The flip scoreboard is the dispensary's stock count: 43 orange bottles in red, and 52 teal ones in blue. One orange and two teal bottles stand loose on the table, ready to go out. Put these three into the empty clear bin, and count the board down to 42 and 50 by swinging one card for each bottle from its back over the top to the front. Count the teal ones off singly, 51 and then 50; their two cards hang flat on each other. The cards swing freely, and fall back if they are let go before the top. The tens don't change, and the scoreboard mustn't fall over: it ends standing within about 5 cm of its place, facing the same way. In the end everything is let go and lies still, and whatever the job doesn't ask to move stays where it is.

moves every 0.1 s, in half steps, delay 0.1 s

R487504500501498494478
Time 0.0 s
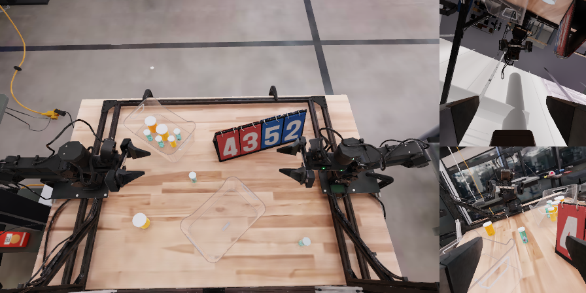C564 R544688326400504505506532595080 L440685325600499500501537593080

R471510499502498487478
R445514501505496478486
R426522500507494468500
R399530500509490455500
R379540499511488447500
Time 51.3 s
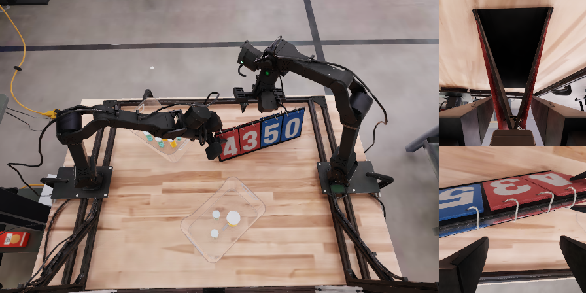C564 R525692375481597485403479485068 L501709361570568522471499596042

R495560515480502481500
R496548512485502486500
R497524505492500494500
R499510502
hold
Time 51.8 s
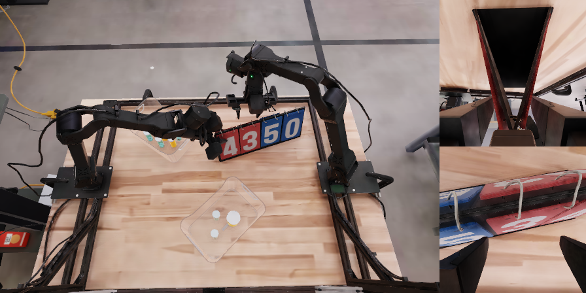C564 R523704378492596473401488488068 L501709361570568522471499596042

hold
hold
R499510493502492496500
R503518486505486491500
R504518484501488489500
R504514488497492492500
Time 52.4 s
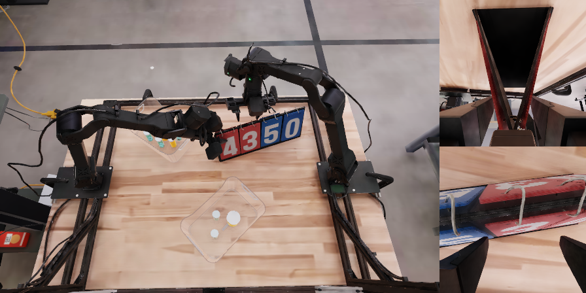C564 R523706376496597474402491482068 L501709361570568522471499596042

R500508491
R500506491
R496502491
R492500494
R495500497
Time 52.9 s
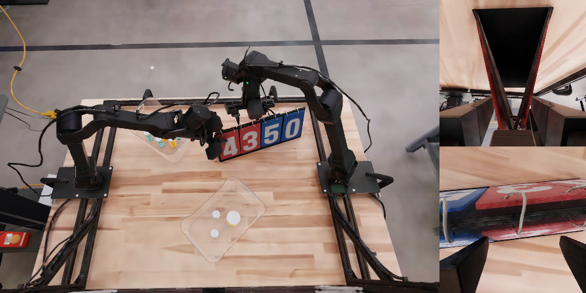C564 R523707375500596474402494479068 L501709361570568522471499596042

R496500498
R496498500498504504500
R496496504499506506500
R495494506501510512500
R494492508502512514500
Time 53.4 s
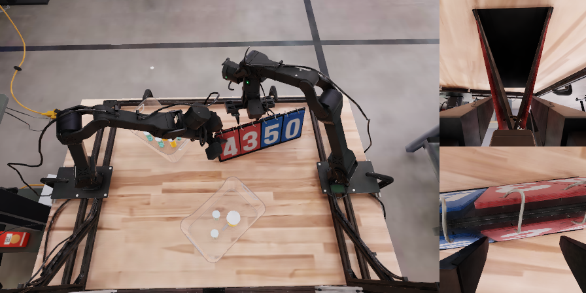C564 R523707375498596473402493482068 L501709361570568522471499596042

R495490511501514516500
R495490509497514519500
R496492504498508513500
R496496500
R496500498
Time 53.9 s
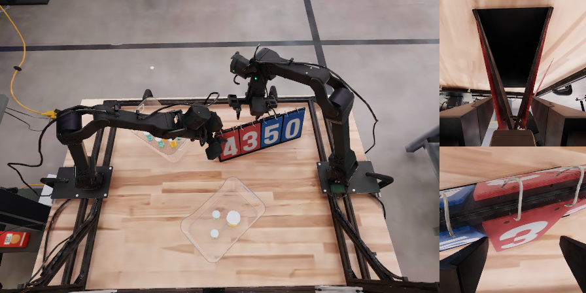C564 R523705377484595474402482492068 L501709361570568522471499596042

R496498498
R496498498
R495498497
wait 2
R498500504496514498500
R498500508494526495500
R498502508495532493500
R499500506495530493500
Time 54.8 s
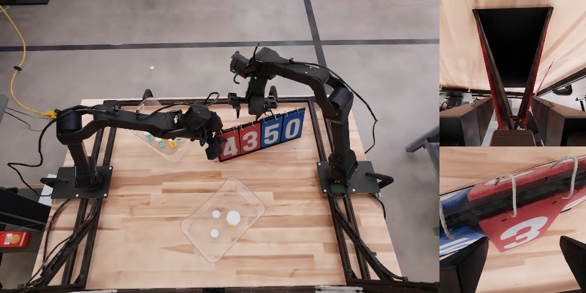C564 R523706378484595474401485504068 L501709361570568522471499596042

R499498506496522503500
R497492505500516513500
R497490505503512521500
R496486507503510524500
R497486505503506526500
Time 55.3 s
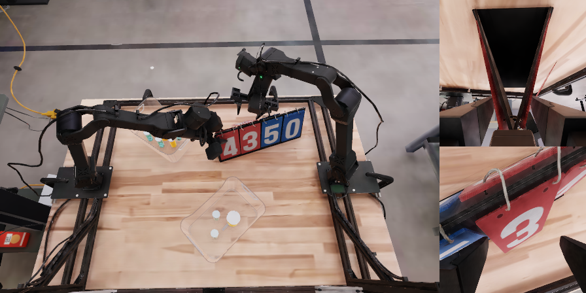C564 R524705380474594477405478520068 L501709361570568522471499596042

R496486504503502529500
R494486508505494530500
R491486509505488530500
R488486510507484526500
R486486511506484523500
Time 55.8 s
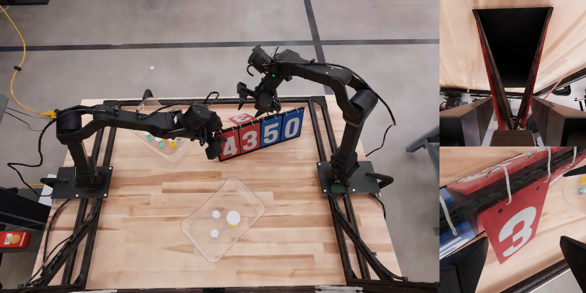C564 R523702382453586479412456517069 L501709361570568523470499595042

R484484510506482519500
R484478510504478518500 L502500496
R488484505504486511500 L503500495
R496494500502494505500 L503500495
R502504501
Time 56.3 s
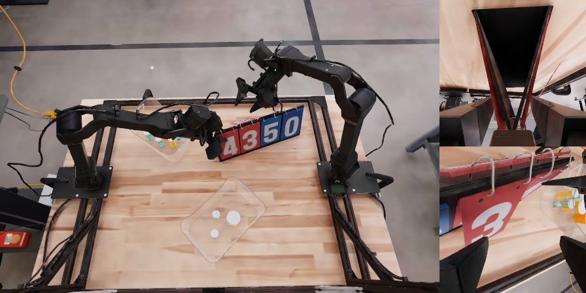C564 R519698384444579475418443503068 L501709361570568522470499596042

hold
hold
hold
hold
R504476502499504497511
R507454504497508496511
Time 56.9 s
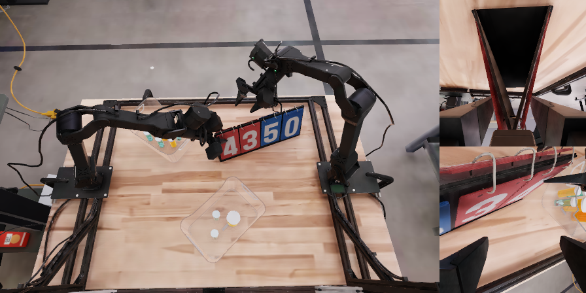C564 R519698384444579476418443503070 L501709361570568522471499596042

R521428497496518494507
R531416491494524490500
R559446472493534487500
R584482453492542485500
R592514448491544482500
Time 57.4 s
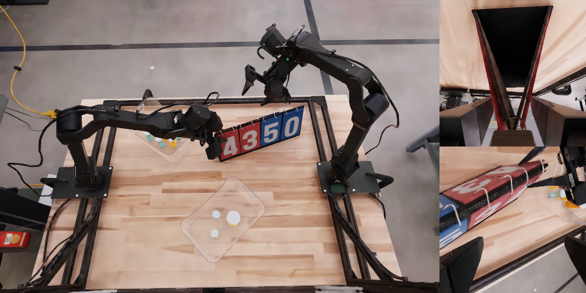C564 R528683381446583483416450522078 L501709361570568522471499596042

R586520449490542484500
R552548468494526490500
R522570488497510496500
R504580500
R502576501
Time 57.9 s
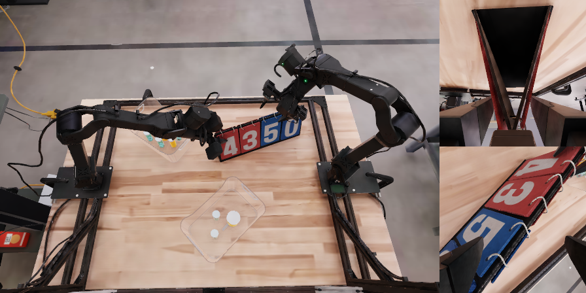C564 R542693372451587491420460544078 L501709361570568522471499596042

R500556500
R500540500
R501520498
R501508498
hold
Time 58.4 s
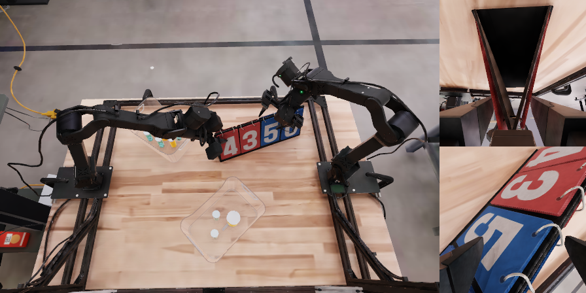C564 R543704372451587491420460544078 L501709361570568522471499596042

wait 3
R500510500
R501522498
R503524495
R501518494
R502512492
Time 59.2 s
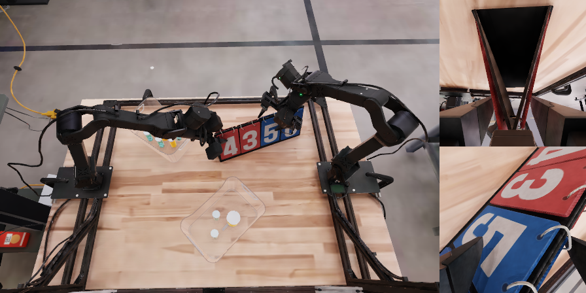C564 R542706372450586492420458543079 L501709361570568522471499596042

R500510491
R500506491
R499504493
R498504495
R496504496
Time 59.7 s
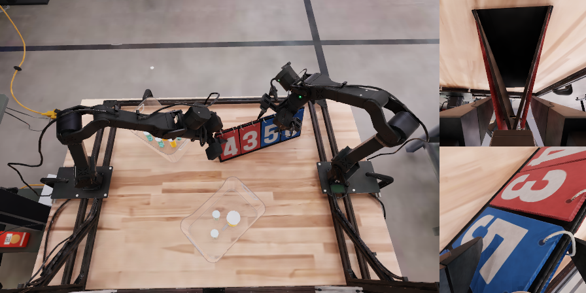C564 R542707371450586492420458544080 L501709361570568522471499596042

R496502498
R498502499
R497500501498502499500
R496498500496506498500
R496498498496506500500
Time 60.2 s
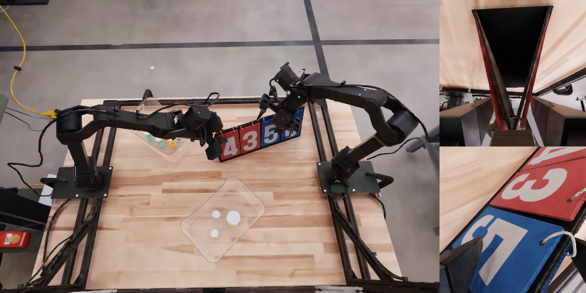C564 R541708371451587492420460545080 L501709361570568522471499596042

hold
hold
hold
hold
R505492503497494492500
R509484505494490486500
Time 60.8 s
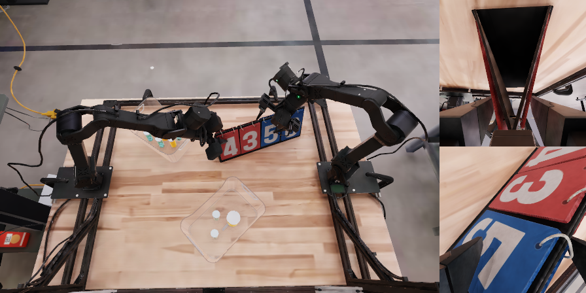C564 R541707371451587491421461547080 L501709361570568522471499596042

R512476506489484477500
R516474504488480471500
R513474502487478473500
R512480499485478477500
R504488500491488487500
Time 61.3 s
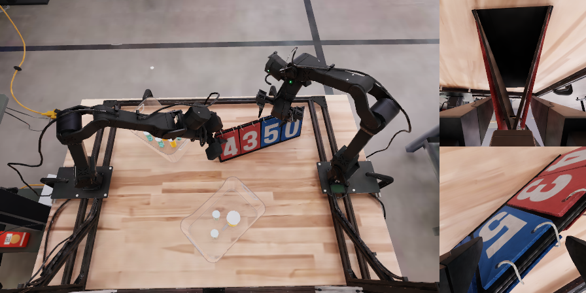C564 R544702372472593475408483536080 L501709361570568522471499596042

R501496498497496496500
R500500500
hold
hold
hold
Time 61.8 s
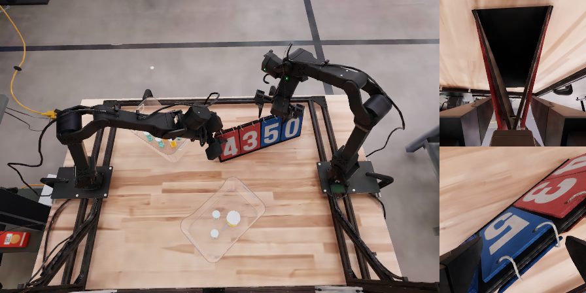C564 R544701372477593472407487533080 L501709361570568522471499596042

R499504497
R500508496
R500512496
R500514496
R499516497
R498518499
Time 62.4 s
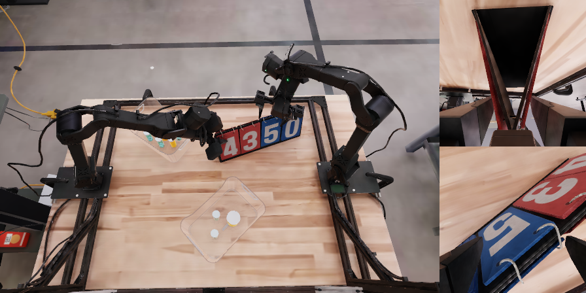C564 R544702372475593473407485533079 L501709361570568522471499596042

R496518498
R496520498
R495514497
R495504497
R497502496
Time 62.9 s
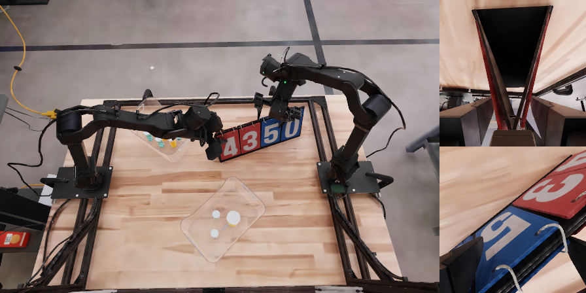C564 R543705372477593473407487534078 L501709361570568522471499596042

R498502499
R496500500500502500500
R496498498500504500500
R495500497500508504500
R495502497501512512500
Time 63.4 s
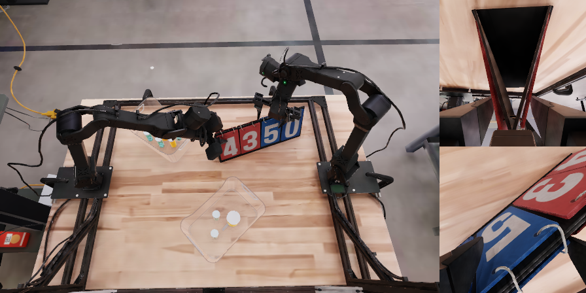C564 R543705372477594473407487536078 L501709361570568522471499596042

R494504495498516517500
R491502491496520521500
R489502490494524524500
R491504491494526524500
R494504495495516515500
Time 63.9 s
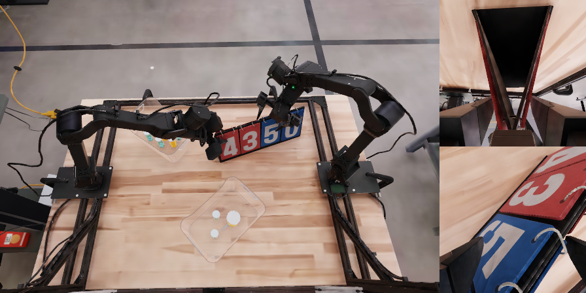C564 R541706370458588478418474551078 L501709361570568522471499596042

R496502498497506505500
hold
hold
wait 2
R504476500502498496500
R506452501504498493500
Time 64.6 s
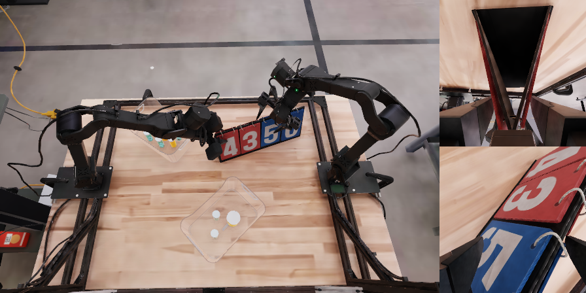C564 R541705370453585479422471555078 L501709361570568522471499596042

R506426505507498490489
R504416506508496488489
R475440528512488481493
R446472544513482475500
R431500552512478472500
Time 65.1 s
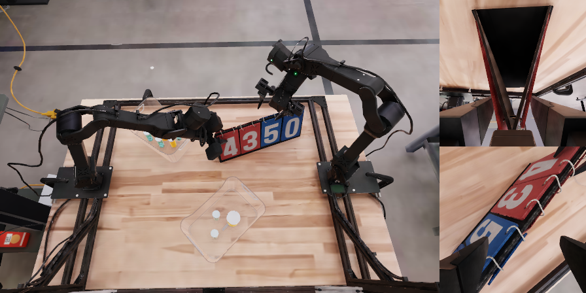C564 R538690374464592482416477549068 L501709361570568522471499596042

R432512551509478473500
R452536529500482478500
R470558511492486480500
R482566500487490482500
R487564495487492482500
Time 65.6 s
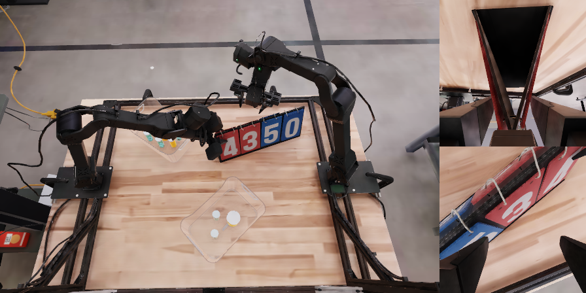C564 R525698382486597479406494534068 L501709361570568522471499596042

R491552495487494487500
R497540496488498489500
R500520500494500495500
R501506498
hold
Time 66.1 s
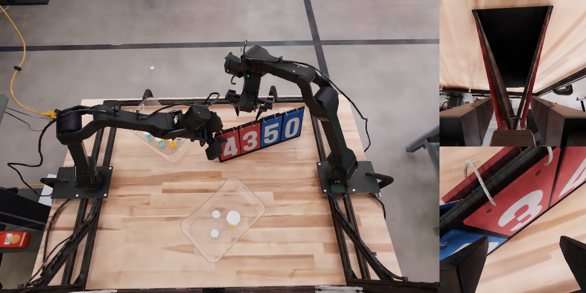C564 R524709381496595470405506531068 L501709361570568522471499596042

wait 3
R500504496
R501506494498500499500
R502508492
R501508494496500498500
R500508496
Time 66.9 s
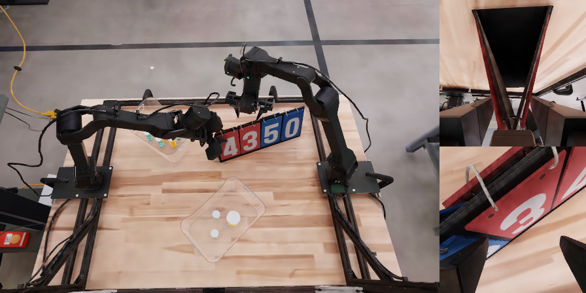C564 R524710380497595469405507530068 L501709361570568522471499596042

R498504499
R497504496
R497506496
R495504497
R494504495
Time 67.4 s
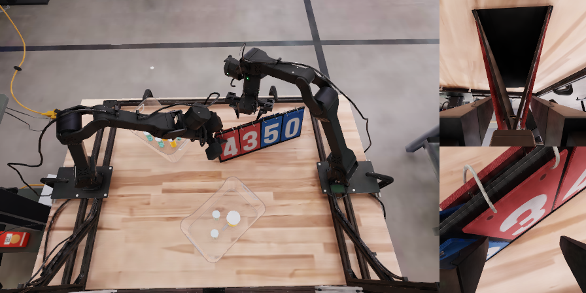C564 R524710380498595469405508530068 L501709361570568522471499596042

R496502496
R497502496
R495502497
R496502496
R496502496
R496502496
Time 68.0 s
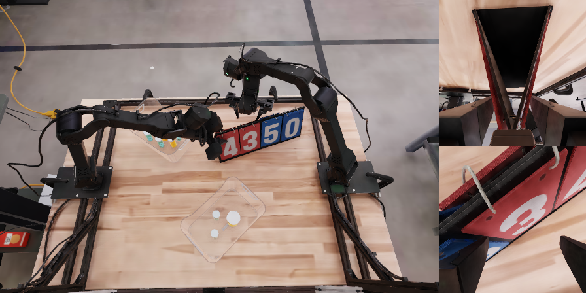C564 R524710380498595469405508531068 L501709361570568522471499596042

R496502496
R496502496
R497502496
R498502495501488503500
R501502494501478503500
R500504491503470504500
R499504488504466502500
R499506488504466502500
R498506490504468502500
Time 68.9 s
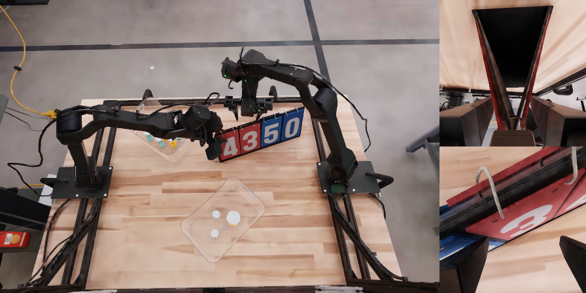C564 R523710378501596471401504510068 L501709361570568522471499596042

R499508493503482499500
R499506497501494498500
R497504496
R493504496
R495502497
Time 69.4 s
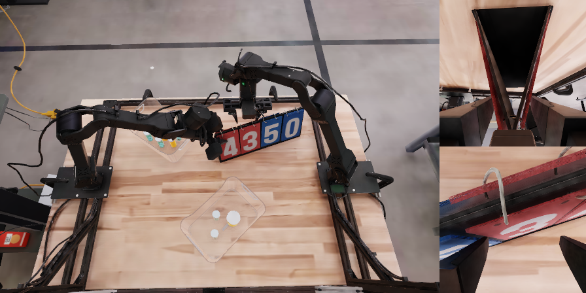C564 R523711378504596473400504499068 L501709361570568522471499596042

R496502498
R499502497
R499502497
hold
R497502496
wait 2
R498498499
hold
R497496501
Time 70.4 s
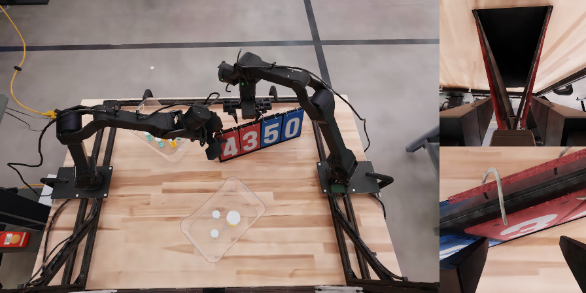C564 R523711377505596473400505499068 L501709361570568522471499596042

R496496503501500503500
R496496504499500506500
R497492505495500509500
R497490505493502514500
R495490506491502518500
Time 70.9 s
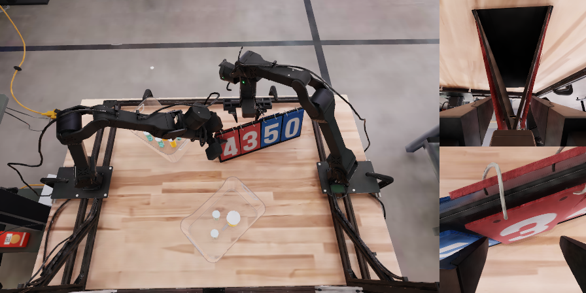C564 R523711378502596471400502500068 L501709361570568522471499596042

R495488506486502522500
R496486507485504526500
R498486508484506528500
R495482509486508529500
R497488505491504518500
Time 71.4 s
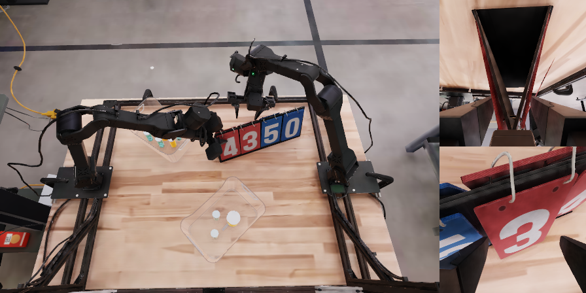C564 R522708380482590460402482505068 L501709361570568522471499596042

R497494501498500508500
R496498498
hold
hold
hold
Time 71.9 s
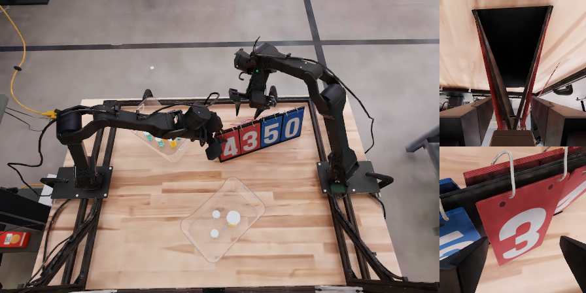C564 R522707381476588458403477506068 L501709361570568522471499596042

R499490502499502515500
R499484506496504529500
R498476508498500539500
R496472507501496538500
R497468505507490539500
R498466504510484539500
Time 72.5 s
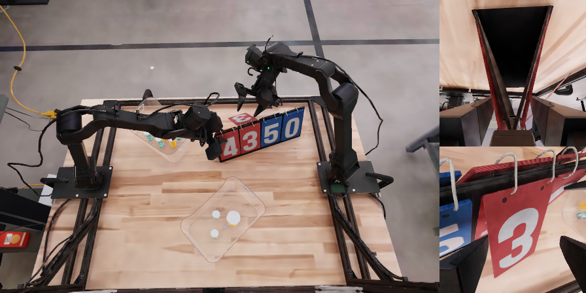C564 R523703383455579458412453506068 L501709361570568522471499596042

R498462499519480537500
R497462496525480531500
R496462494530482524500
R496460494533484523500
R496472494521492515500
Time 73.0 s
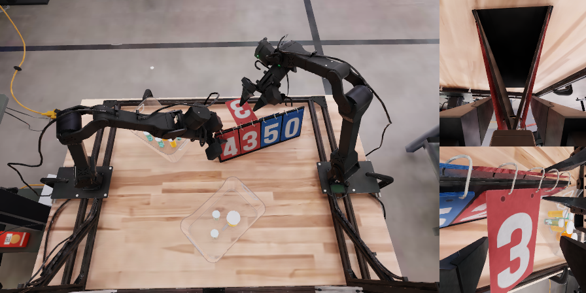C564 R522695383441572464428433483069 L501709361570568522471499596042

R498490499506498505500
hold
hold
hold
hold
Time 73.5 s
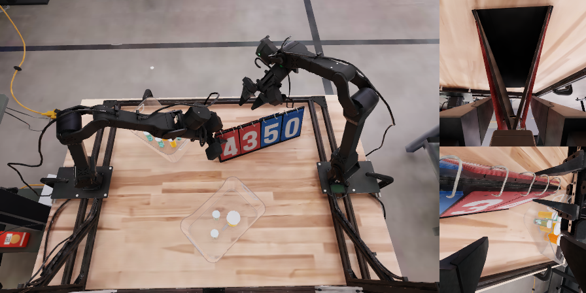C564 R521692382438571466432430477069 L501709361570568522471499596042

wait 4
R502520501494508477500
R502542501487518455500
R503554499484522443500
R504554497485524441500
R504546496495522439500
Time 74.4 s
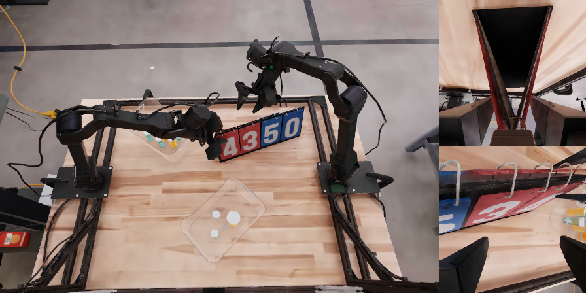C564 R522700382458584466413452490069 L501709361570568522471499596042

R507542490505518437500
R508536488511514438500
R507532486514512442500
R505518491510506467500
R502506496503502490500
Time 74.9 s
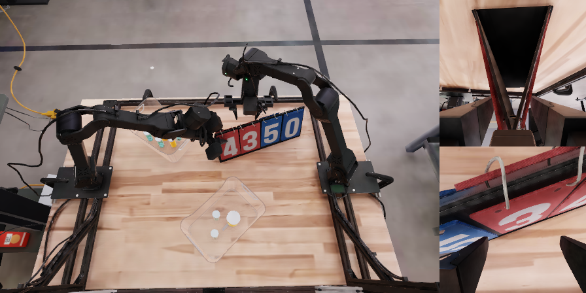C564 R523709379500597474400501502069 L501709361570568522471499596042

hold
hold
hold
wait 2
R501504494499494497500
R504506488497488496500
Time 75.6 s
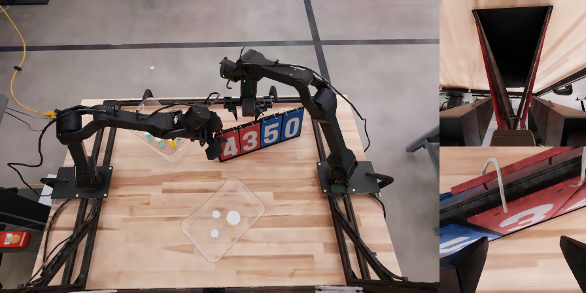C564 R523710379502597475400503502069 L501709361570568522471499596042

R505508487496488498500
R503508490496490498500
R501508494
R502506496
R502506496
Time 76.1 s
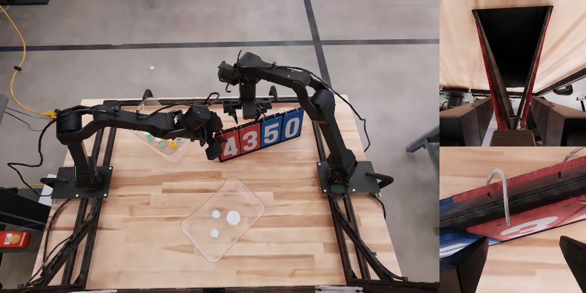C564 R523711377505596473400504494068 L501709361570568522471499596042

R500506496
R497502496
R497502496
R496502498
hold
